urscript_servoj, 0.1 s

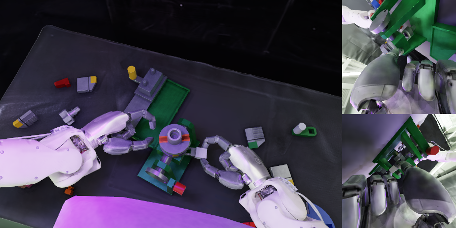R joints 39 -49 17 91 -82 -19 10, 399 -32 63, 2 90 -43, -100 4 3, 19, tips -42 -81 196, -41 -110 199, -21 -75 99, -2 -79 92, 15 -87 82. L joints 86 -59 -37 105 -51 -37 12, 410 108 114, 11 -85 -51, 98 18 -8, 23, tips -44 81 196, -43 112 197, -20 75 102, 0 77 96, 19 83 84. Camera 187 3 796, 38 9 -92, 24 -97 0
servoj([0.6723, -0.8547, 0.3040, 1.5920, -1.4393, -0.3392, 0.1831]) # right
rq_move(204) # right
set_thumb([-0.042, -0.081, 0.196]) # right
set_index([-0.041, -0.110, 0.199]) # right
set_middle([-0.021, -0.075, 0.099]) # right
set_ring([-0.002, -0.079, 0.092]) # right
set_little([0.015, -0.087, 0.082]) # right
servoj([1.4949, -1.0293, -0.6499, 1.8286, -0.8846, -0.6390, 0.2064]) # left
rq_move(195) # left
set_thumb([-0.044, 0.081, 0.196]) # left
set_index([-0.043, 0.112, 0.197]) # left
set_middle([-0.020, 0.075, 0.102]) # left
set_ring([0.000, 0.077, 0.096]) # left
set_little([0.019, 0.083, 0.084]) # left

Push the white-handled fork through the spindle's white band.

servoj([0.6734, -0.8525, 0.3043, 1.5848, -1.4372, -0.3351, 0.1951]) # right
rq_move(255) # right
set_thumb([-0.042, -0.080, 0.197]) # right
rq_move(191) # left
set_index([-0.043, 0.111, 0.196]) # left
set_ring([0.000, 0.077, 0.095]) # left
